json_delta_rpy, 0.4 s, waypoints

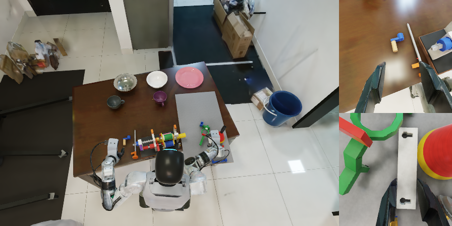R 321 -266 22, 58 7 -81, 13 -99 0, 29. L 207 297 150, 79 -6 -62, -7 -100 1, 50. Camera -181 -16 1235, 51 3 -86, 7 -100 0

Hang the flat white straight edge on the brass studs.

{"right": {"position": {"x": -18.1, "y": 0.7, "z": 108.3}, "rotation": {"roll": -14.0, "pitch": -13.6, "yaw": 15.5}, "grip": 0.21}, "left": {"position": {"x": -0.1, "y": 0.0, "z": 0.1}, "rotation": {"roll": 0.0, "pitch": -0.1, "yaw": 0.1}}}
